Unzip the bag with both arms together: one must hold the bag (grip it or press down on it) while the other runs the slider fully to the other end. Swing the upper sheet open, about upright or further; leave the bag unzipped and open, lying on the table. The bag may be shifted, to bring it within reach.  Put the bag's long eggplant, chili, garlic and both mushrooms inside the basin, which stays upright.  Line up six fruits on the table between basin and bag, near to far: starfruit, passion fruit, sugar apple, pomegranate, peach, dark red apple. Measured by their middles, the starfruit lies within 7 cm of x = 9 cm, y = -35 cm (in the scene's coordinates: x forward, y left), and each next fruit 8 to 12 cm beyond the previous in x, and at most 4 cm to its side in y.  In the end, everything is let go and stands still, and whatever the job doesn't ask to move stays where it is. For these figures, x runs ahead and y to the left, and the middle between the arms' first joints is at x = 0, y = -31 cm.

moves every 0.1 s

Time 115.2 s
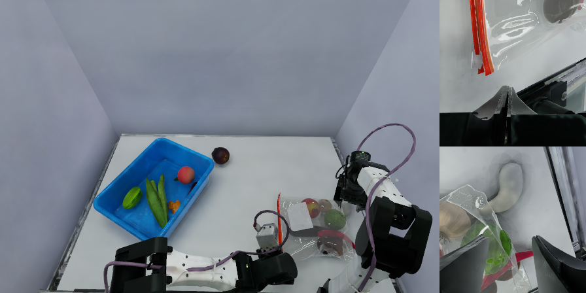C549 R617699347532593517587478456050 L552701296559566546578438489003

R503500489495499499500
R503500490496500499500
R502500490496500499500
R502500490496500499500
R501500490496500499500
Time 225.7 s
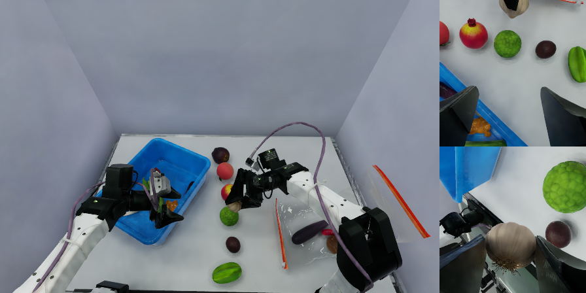C549 R506679340425565510566575504051 L470665330591535522523500403075

R451473489491498523490 L513493503500500496500
R459476491492498521490 L504498507499498498500
R465481491493498516490 L501501507
R472485491494498511490 L501502506
R475487491495498508490 L501502505
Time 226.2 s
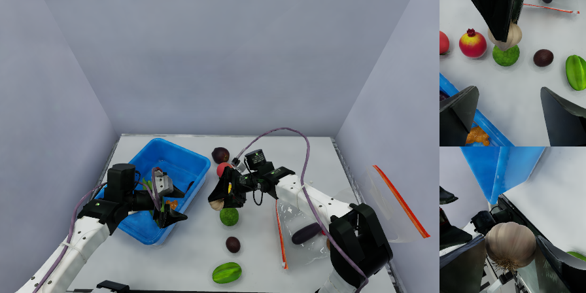C549 R492674338415553506553585498051 L472663330592533523524500403075

R479487492497498507490 L501503504
R482486494498499506490 L501503503
R485485496499499506490 L500503502
R487485497500499505490 L500502500
R488486498501499505490
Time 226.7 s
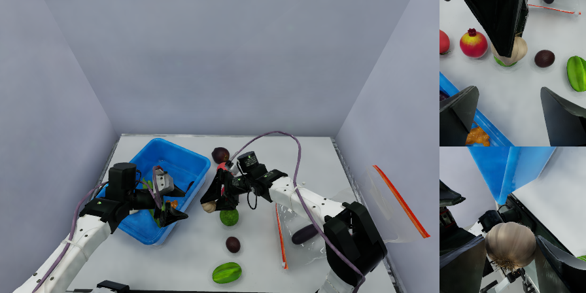C549 R486674336414550504550586495051 L472664331592533523524499403075

R488486499501499505490
R488485500502499505490
R491486501502499504490
R494487501503499503490
R496488501503499503490
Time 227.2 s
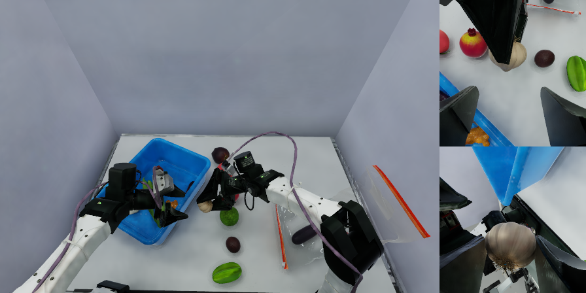C549 R483673336413549503549587494051 L472664331592533523524499403075

R497488500503499503490
R498489500502499503490
R498489500502499503490
R498489500502499503490
R498491500502499502490
R499492499
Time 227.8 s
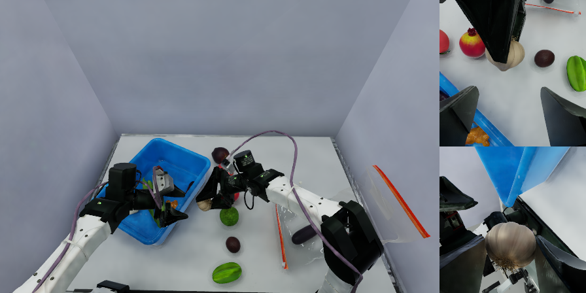C549 R483671337412548504548588496051 L472664331592533523524499403075

R500494498
R501496497
R501497497
R501497497
R501497497
R501498498
R501498498
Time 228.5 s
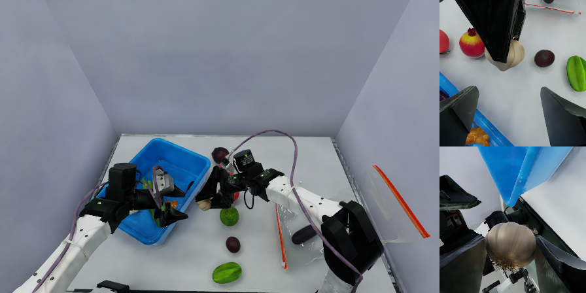C549 R482671337412547503547588496051 L472664331592533523524499403075

R501498498
R501499499
hold
R501502499
R501502499
R501503499
R501502499
R500502500
R500502500
